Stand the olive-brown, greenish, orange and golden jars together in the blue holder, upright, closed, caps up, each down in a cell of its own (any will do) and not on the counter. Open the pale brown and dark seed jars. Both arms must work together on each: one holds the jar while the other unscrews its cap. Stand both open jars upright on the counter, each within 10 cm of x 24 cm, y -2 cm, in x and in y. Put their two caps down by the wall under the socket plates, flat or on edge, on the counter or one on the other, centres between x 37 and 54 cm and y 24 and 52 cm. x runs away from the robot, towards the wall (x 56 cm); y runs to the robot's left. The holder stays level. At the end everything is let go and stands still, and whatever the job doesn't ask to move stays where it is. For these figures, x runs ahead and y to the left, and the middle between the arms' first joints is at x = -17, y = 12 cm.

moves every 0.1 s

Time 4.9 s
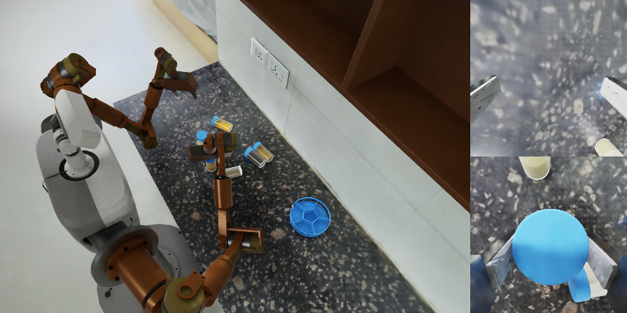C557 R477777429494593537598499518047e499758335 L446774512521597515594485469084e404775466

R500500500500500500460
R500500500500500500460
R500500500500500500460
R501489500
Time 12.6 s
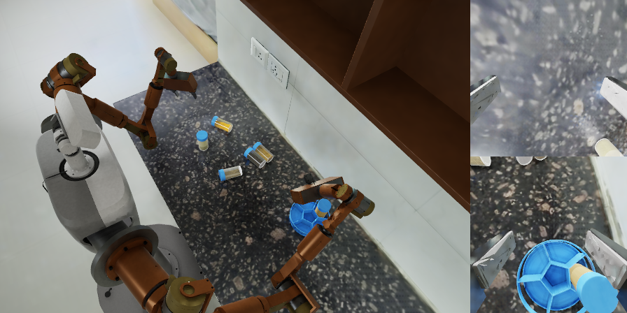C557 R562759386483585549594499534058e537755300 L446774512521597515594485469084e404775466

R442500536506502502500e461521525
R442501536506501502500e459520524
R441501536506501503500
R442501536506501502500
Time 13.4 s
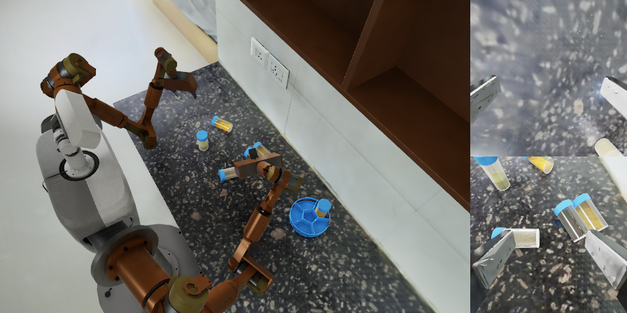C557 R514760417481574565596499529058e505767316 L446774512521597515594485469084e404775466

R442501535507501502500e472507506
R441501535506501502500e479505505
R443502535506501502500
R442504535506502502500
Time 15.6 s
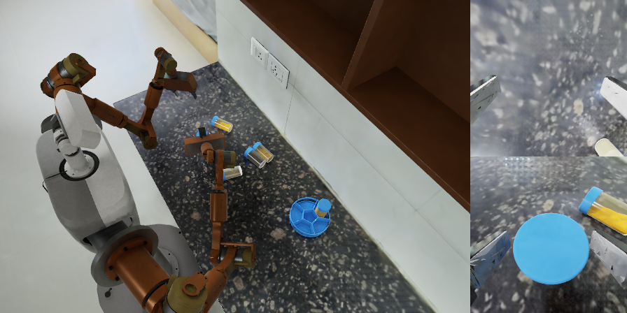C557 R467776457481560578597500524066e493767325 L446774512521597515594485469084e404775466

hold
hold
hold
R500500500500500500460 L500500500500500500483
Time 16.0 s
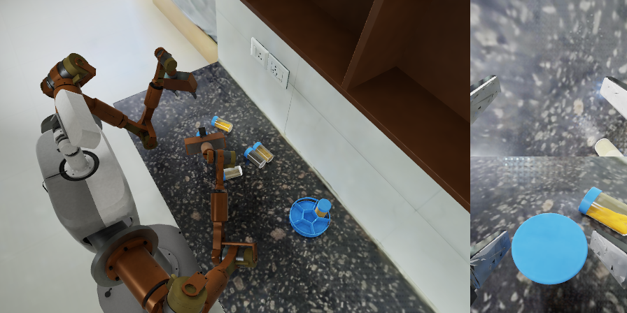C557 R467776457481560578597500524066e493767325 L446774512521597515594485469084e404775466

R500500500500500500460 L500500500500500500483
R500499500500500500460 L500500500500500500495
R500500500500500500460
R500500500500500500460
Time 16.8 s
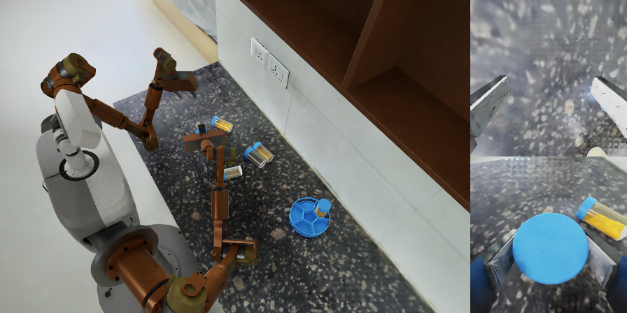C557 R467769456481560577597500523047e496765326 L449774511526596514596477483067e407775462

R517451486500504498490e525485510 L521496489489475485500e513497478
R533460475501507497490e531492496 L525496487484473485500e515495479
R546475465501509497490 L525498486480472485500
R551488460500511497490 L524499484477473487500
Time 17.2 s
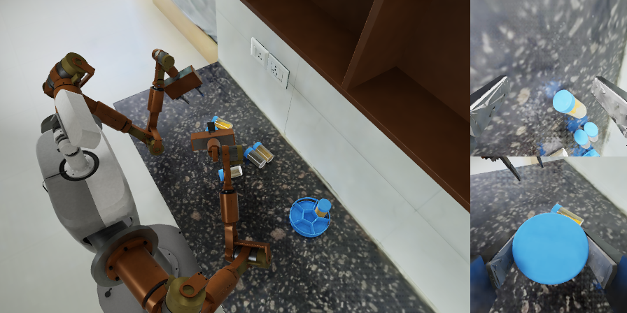C557 R482754445492560579599496512047e506763324 L458773506542591504586459531067e415772452

R552494459500511496490 L521502481474475490500e520490481
R552496457499511497490 L520504480472476493500e516491488
R552496457499511497490 L517507480470478496500
R552496458499511497490 L517508481471481499500
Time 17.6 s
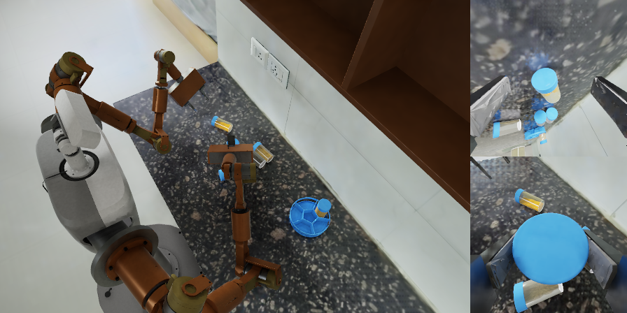C557 R503752427508561579600492496047e514766311 L466775498551584484563476573067e423767445

R553496458499511497490 L517508482472483501500
R553496457499511497490 L513506487479487502500e507495500
R552496457499512497490e512505469 L509505492486492503500
R552496457499512497490e511504470 L504503496493496502500
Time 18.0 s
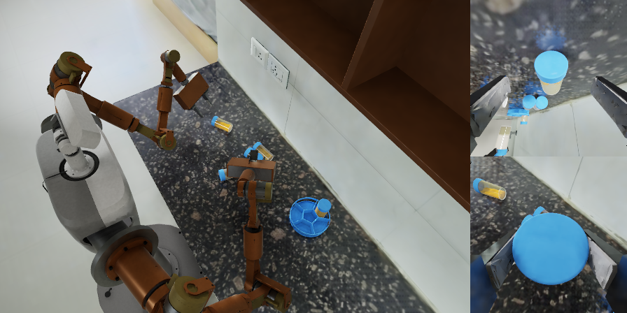C557 R523750411522561576598488482047e520768300 L471778493553579470551499586067e427764443

R551496457499511497490
R552496457498511497490 Le491507506
R552496457498511497490 Le488509508
R552496457499511497490 L498501501
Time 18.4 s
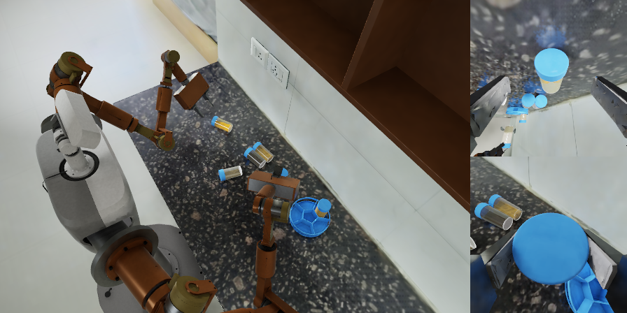C557 R547748390538561569592482465047e528767286 L471778493553579469550501587067e425766445

R551496456498511498490
R551496456498511498490e510496472
R552496457498511497490e509496473 Le489508508
R549509459497511498490 Le486510509
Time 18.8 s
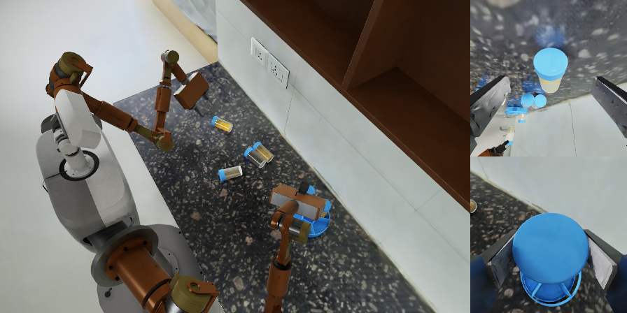C557 R566746374549562562586479453047e532765275 L471777493553579469549501587067e423767446

R547520460498511498490 L498502501
R531532472498508499490
R517538484498505499490
R506530493 Le488507509
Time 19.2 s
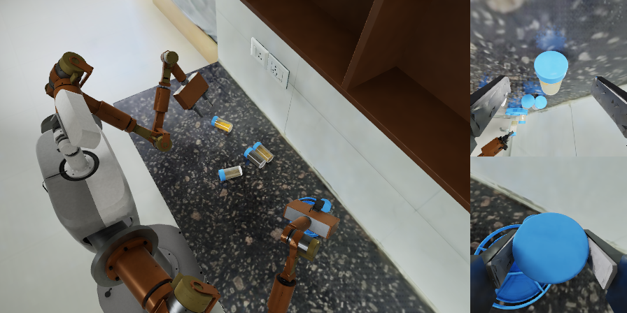C557 R580759362558562553579476443047e528768261 L471778493553579469549501587067e421769447

R502520497 Le484509511
R501509499 L499501501
R500503500 L500500500
hold
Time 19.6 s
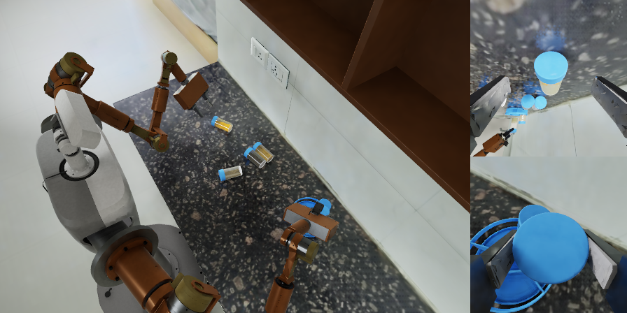C557 R580762362558562553579475443047e525769258 L471778493553579469549501587067e417771450

hold
R502503499 L502503499
R503506499501500501490 L505506498
R501506500 L504505498
R500506501 L504505498e484508507
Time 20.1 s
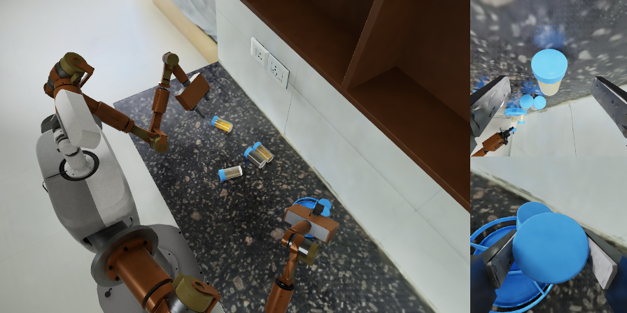C557 R581764362557562554579476443047e525769257 L472779493553579469549501587067e417771449

R501507501 L505506498e480510509
R501505501 L502506499
R499505502 L503505498
R497506503 L505507498e486506505
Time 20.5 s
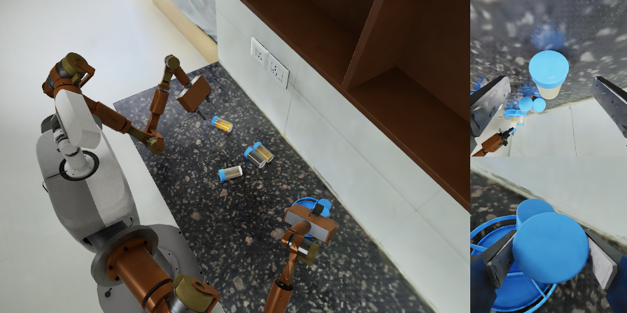C557 R581766363557562554579476443047e523770257 L475781491553579469549500587067e411774451

R498505502 L504505498e483508509
R499504502501500501490 L502506499
R499504502502500502490 L504507498
R499504501 L504506498e486506507
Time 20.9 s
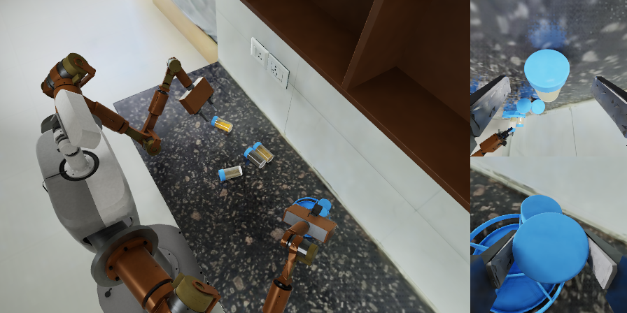C557 R580768364557562555579478443047e522771256 L477784491553579469549500587067e407776453

R500502499502500502490 L504505498e482507510
R501501498503500503490 L503508499
R501501498503500502490 L502506498
R502501498503500502490 L503505498e485505508
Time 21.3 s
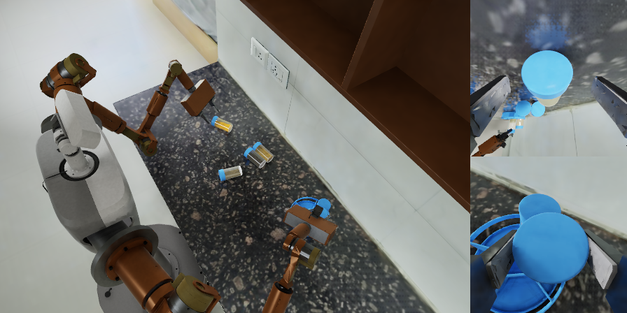C557 R580769363555561557580483442047e521771255 L478786490553579469549501587067e403778455

R502502497503500503490 L505506498e482505511
R501502498 L501507500
R501501498502500502490 L502506498
R502501498503500503490 L504507497e486503507
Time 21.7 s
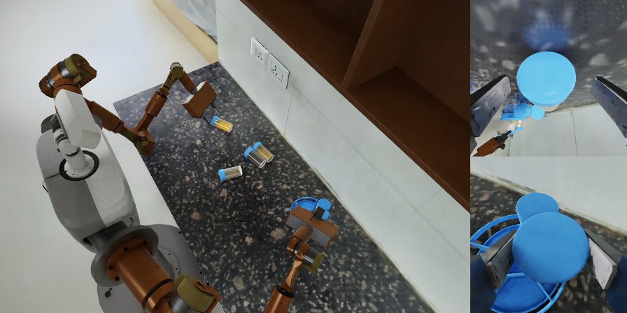C557 R581769363552561560580488442047e520771253 L480788489553579469549500587067e398779458

R502501498503500502490 L503505498e483504512
R501501498503500502490 L501507500
R501502497503500503490 L504508498
R502502498502500503490 L503505498e488502509
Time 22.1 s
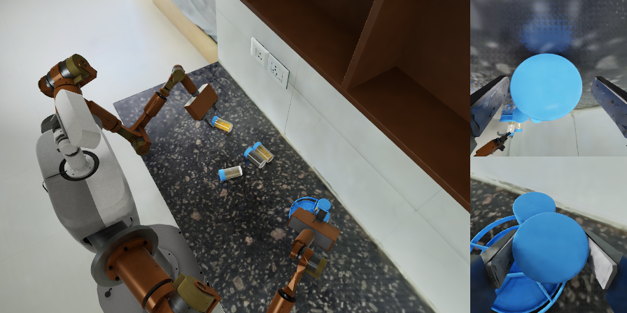C557 R582770362550560562581494441047e519771250 L482791488553579469549501587067e394780460

R502503499502500503490 L501502499e485502514
R501503499503500503490 L499502501
R501506498504500503490
R500508499504500503490 L500500500
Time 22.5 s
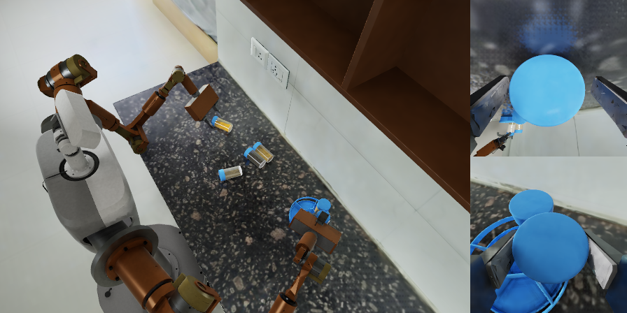C557 R583771361547559565581500441047e517771248 L482791488553579469550500587067e390780464

R500510499 Le488500513
R500509500 Le486500515
R499509500499500499490 L498501502
R499509501
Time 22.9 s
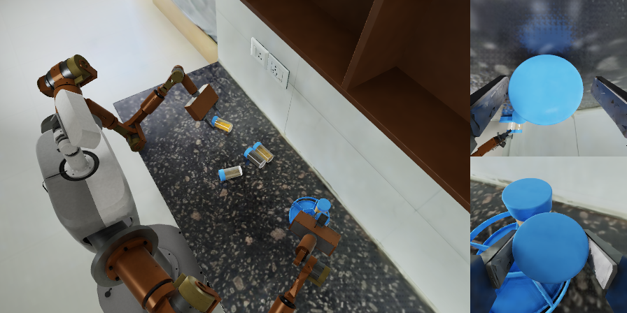C557 R583775361547559566581501441047e515772247 L482791488553579469549500587067e387780467

R499506500
R500502499 Le495500505
Le495500505
hold
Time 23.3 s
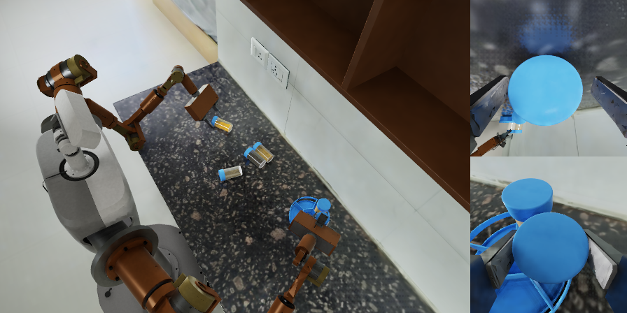C557 R583775362548558566581501441047e515772247 L482791488553579470549500587067e386780469

hold
hold
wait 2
R500502500499500500514 L500500500500499500460
R500502500499500500511 L500500500500499500460
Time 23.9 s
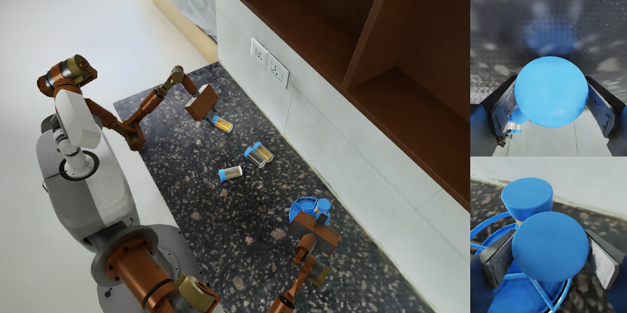C557 R583775361548559566581500441054e515772247 L481791488553579470549501587047e386780469

R500502499499500501508 L500500499500500500460
L500500500500500500460
L500500500500500500460
hold
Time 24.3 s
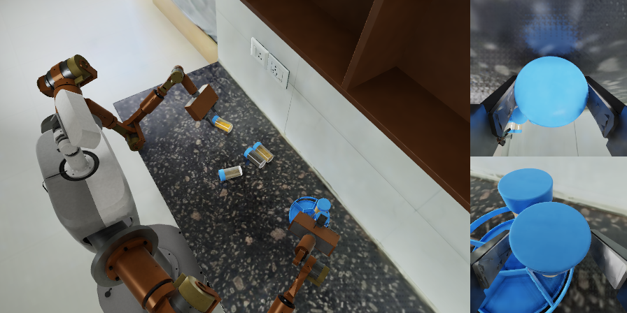C557 R582776361547560565581500441058e515772247 L481791488553579470549501587046e386780469

hold
R497489497499500500500 L499488501504504498490
R495478494498500500500 L498476502507508495490
R491465490502502503500 L500460498513516492490
R486457486506504507500 L503447493518523489490
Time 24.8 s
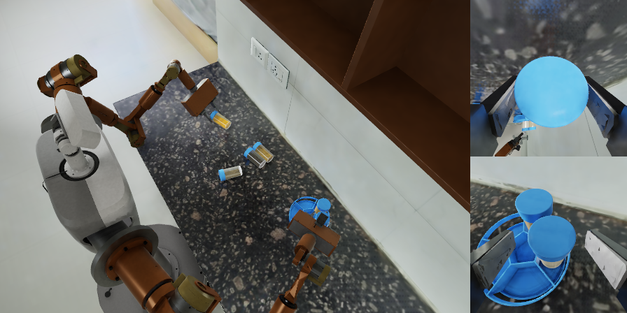C557 R579766358546561565579505439058e517772248 L481779487555579472563484576046e388778474

R482476488513510517500 L514449481522527487490
R480498491519515527500 L523458472525529486490
R477510491520516531500 L533472461524529487490
R477509492519517531500 L540482455524527488490
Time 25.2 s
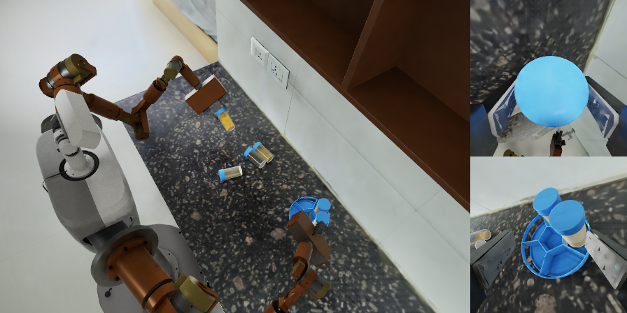C557 R571764354538559572554549432058e505777251 L492764473559577475580449532046e397773481

R476509492518517531500 L542489451523526489490
R476509492518517532500 L542491450522525489490e530490491
R476509492517516533500 L543492450522525490490e532488490
R476508492516516533500 L543492450523525490490
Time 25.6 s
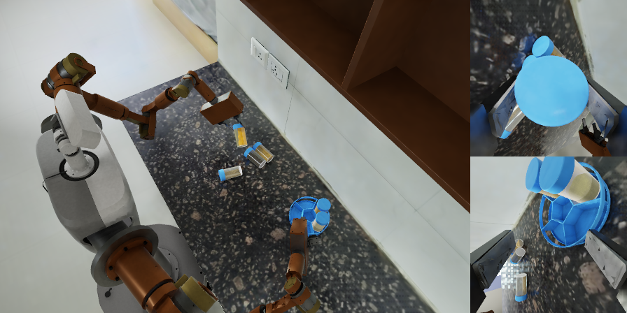C557 R562767351530555578512579440058e489782257 L508761454561576477575435487046e408769479

R476508492515516533500 L543492451523524490490
R475508492514516533500 L543492451523524491490
R475508492514516534500 L543491450524524491490
R476508492513516535500 L543491451524524491490
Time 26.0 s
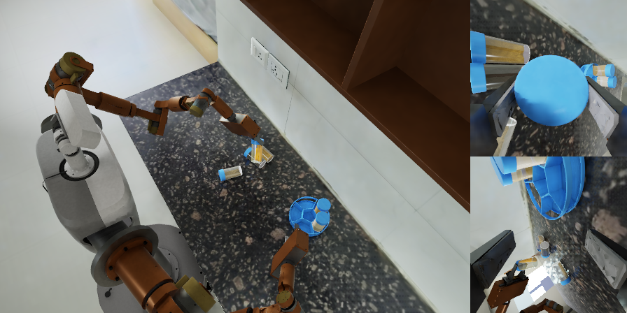C557 R550771347522550584451580465058e470783265 L528758431564574481549442435046e425758477

R476508492512515535500 L543491450525524492490
R476507492512515535500e469497500 L543491450525523492490
R476507491511514535500e472496492 L543490450525523492490
R476509490510513535500 L543490451525523492490
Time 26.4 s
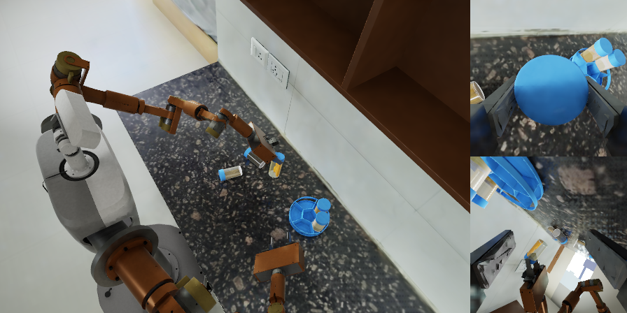C557 R540773343515545588411545492058e458782266 L546755410567573486514469406046e442742470

R477507492509513534500 L543490450525523493490e540451477
R478507492508511532500e477495490 L542490450526523494490e538447471
R484505494506508524500e486496478 L543494452525522494490
R489505495503505517500 L542500451524522494490
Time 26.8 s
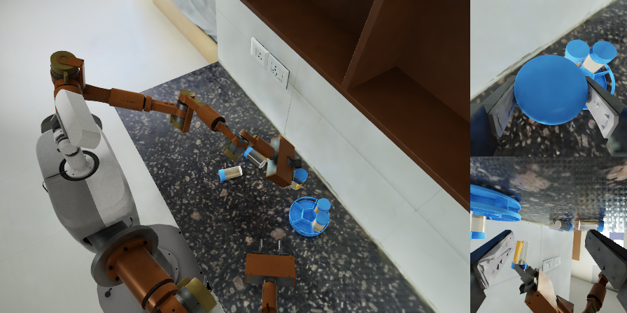C557 R532776340511541591401505509058e449781263 L565753390570571490479507402046e456724456

R495502498502502508500 L532513461518515496490
Re501499477 L522523471511509498490
Re504498469 L511522484506505499490e504489483
R499502498 L503516494e503491498
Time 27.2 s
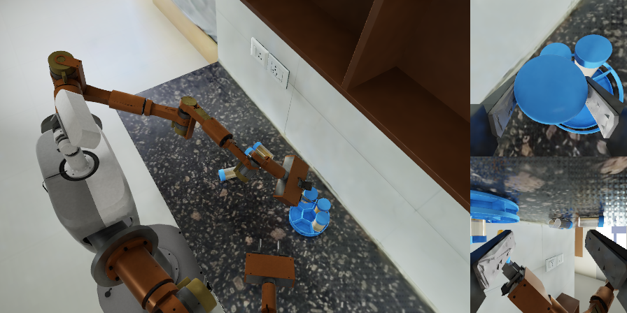C557 R532776340510540591401501510058e450780257 L572762378570571491467520408046e459717443

L502506500
Re500499494
Re501499494
hold
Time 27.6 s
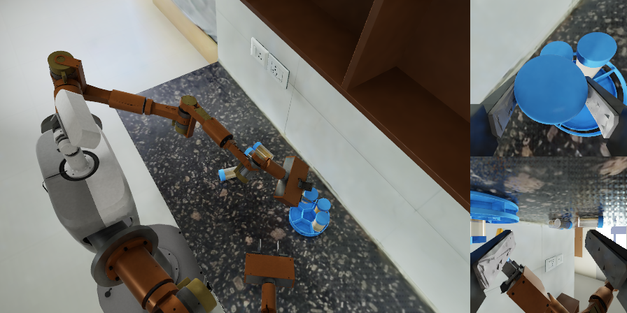C557 R532776340510540591401501510058e450780255 L572763379570571491467521408046e459716443

hold
hold
L502503500
L504507500500501499490
L504509501
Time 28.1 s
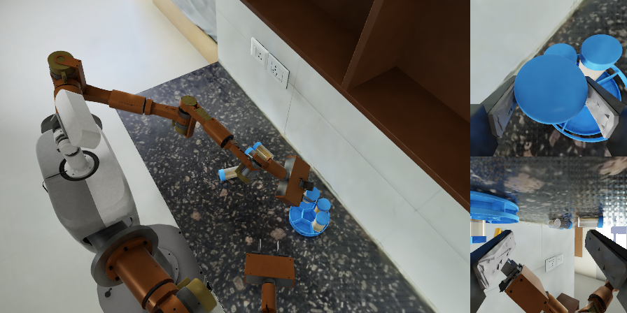C557 R532776340510540591401501510058e450780255 L574764379571570491467521408046e459716443

L503509500e502494501
L502509498e503491500
L502506496
L501506496499500500490
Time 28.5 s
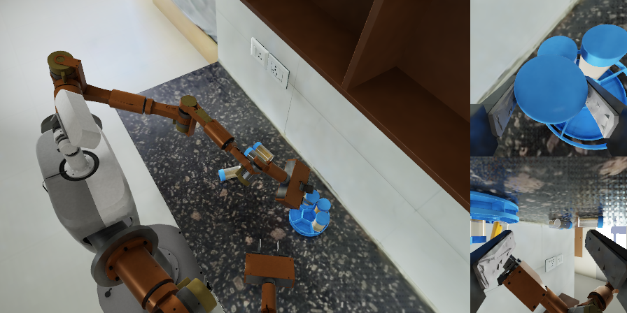C557 R532776340510540591401501510058e450780255 L574768378571570491467521408046e460715442

L500507496498500500490
L499505499496500499490e501497510
L499503503495500499490e502496517
L501502507495500500490
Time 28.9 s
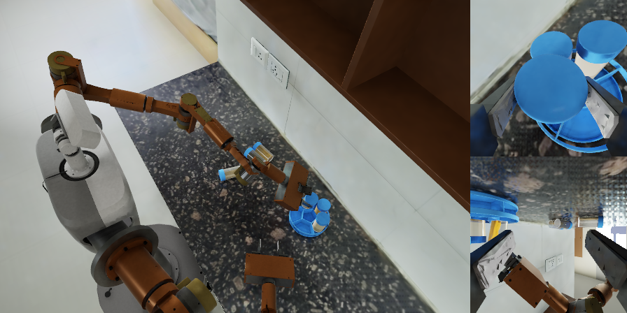C557 R532776340510540591401501510058e450780255 L574770377571569486467516407046e460715445

L501501505495500500490
L500501504494500499490
L499502505494500499490
L500503505495500500490e501497515
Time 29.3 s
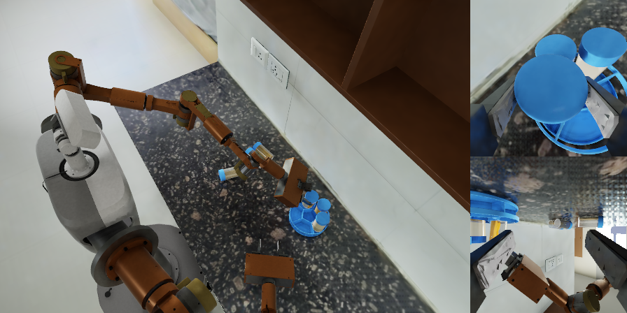C557 R532776340510540591401501510058e450780255 L574770379572567481467509406046e459717451

L500502504495500500490e501494513
L500501504495500500490
L500504504494500500490
L500506503494500500490
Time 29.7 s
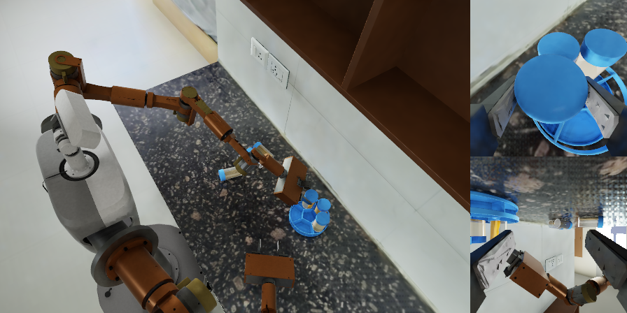C557 R532776340510540591401501510058e450780255 L574771380572565475467501406046e459717455

L500509502495500500490
L500509500
L500510500500500500490e501497499
L500509500502500500490e503494497
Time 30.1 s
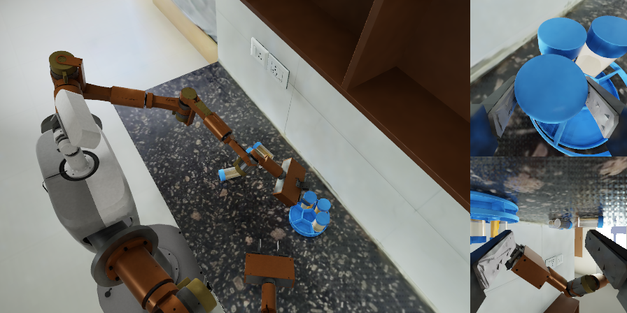C557 R532776340510540591401501510058e450780255 L574776380572564473467498406046e458719456

L500508500
L500505499
hold
hold
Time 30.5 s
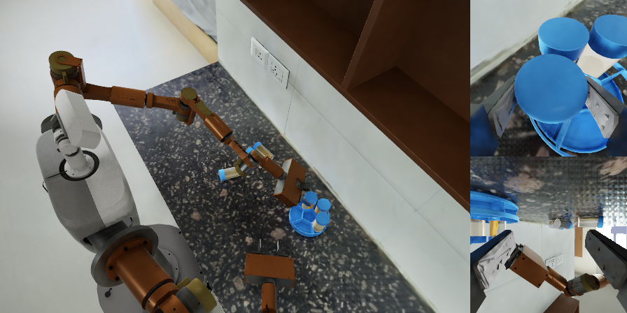C557 R532776340510540591401501510058e450780255 L575776380573564474467500406046e458718455

hold
L500501501500500500514
L500500500500500500512
L500500500500500500509
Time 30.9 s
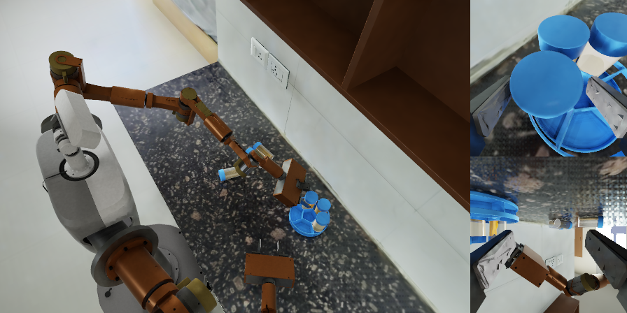C557 R532776340510540591401501510058e450780255 L574776380573564474467499406058e458718455

hold
hold
hold
L492491503
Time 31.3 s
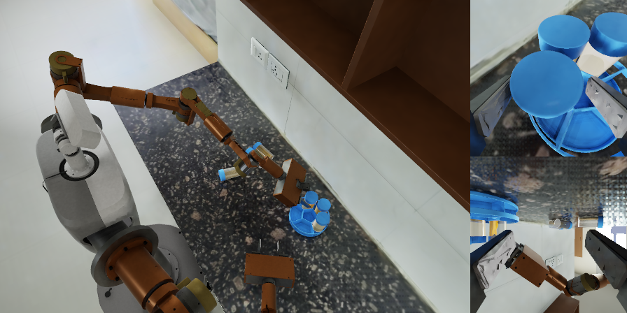C557 R532776340510540591401501510058e450780255 L573776380572564474466499406058e458718457

L485482505501500501500
L480474514493494505500
L476467519484489508500
L479475527477484511500
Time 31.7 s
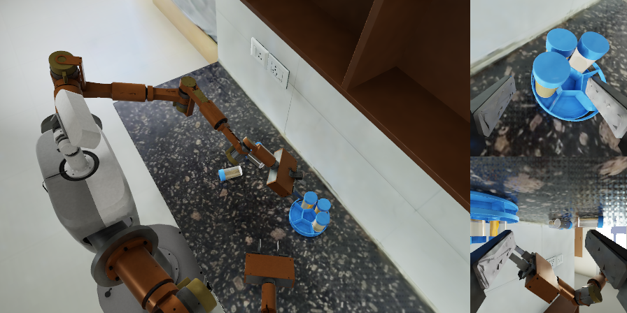C557 R532776340510540591401501510058e450780255 L565765386570566471478482404058e456717469

L482484529473480514500
L482492533472478517500
L480493534473479517500
L479496537474478518500
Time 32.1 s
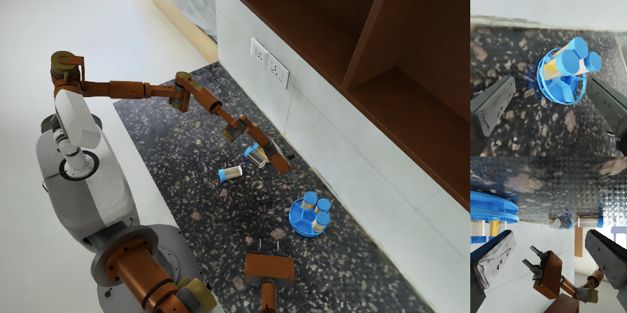C557 R532776340510540591401501510058e450780255 L558761398564569466512447416058e451723481

L478498538474477518500
L477499539475477519500e476526521
L476501541476477520500e475526518
L475501540477477520500
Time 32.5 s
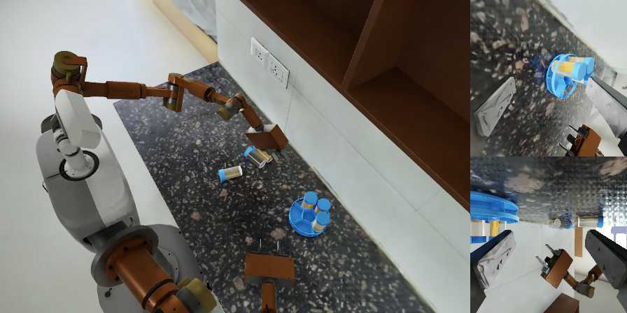C557 R532776340510540591401501510058e450780255 L547760416556572459558431457058e440733491

L475501542478476521500
L476501542479475521500
L476501541480475521500e480516512
L475502541481475522500e481516510
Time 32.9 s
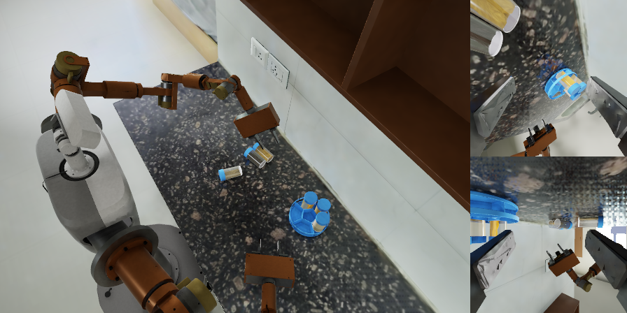C557 R532776340510540591401501510058e450780255 L537760434548576455586449505058e431739499

L475504541481475523500
L475513544483474522500
L474523545484474522500
L476535539487479519500
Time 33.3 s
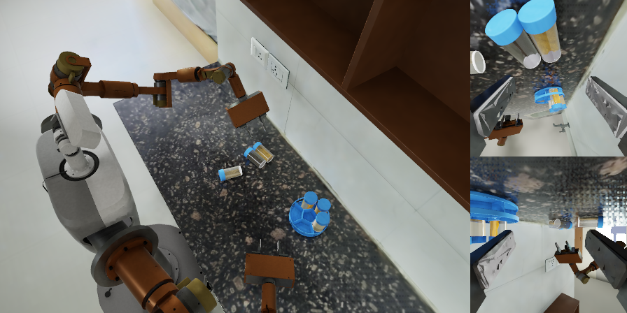C557 R532776340510540591401501510058e450780255 L526767452540578452587484547058e422744504

L480542533490484515500e476523499
L486536523494489510500e482520494
L491527512497494506500
L496514505499497502500
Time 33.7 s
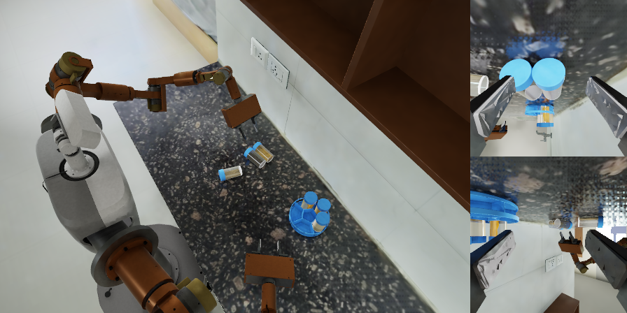C557 R532776340510540591401501510058e450780255 L521781461536580452580500560058e415750504

L499504502
hold
hold
hold
L500509497499499500526
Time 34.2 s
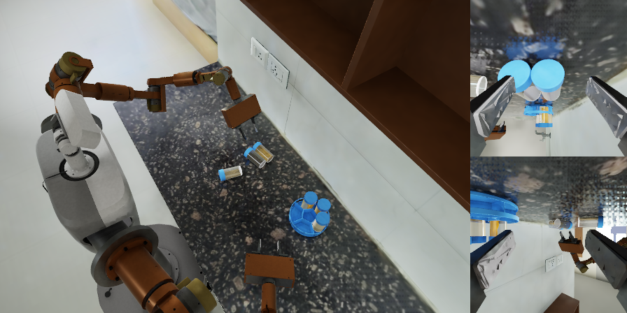C557 R532776340510540591401501510058e450780255 L521781461537579452580500561067e414751503

L501518495499497500526
L503524491500495500509
L505527488500495500500
L506518487
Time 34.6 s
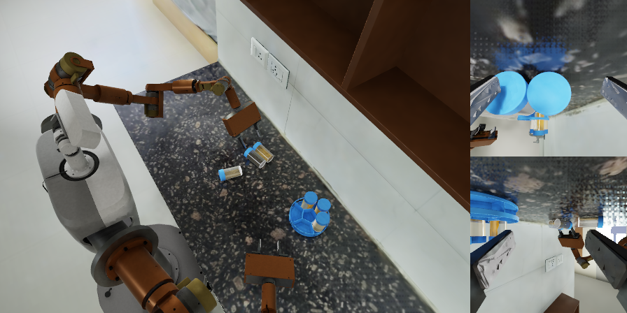C557 R532776340510540591401501510058e450780255 L522791457540579453576501565084e413755499

L508507488
L510501488e510503485
L510501488e510503485
L509501488
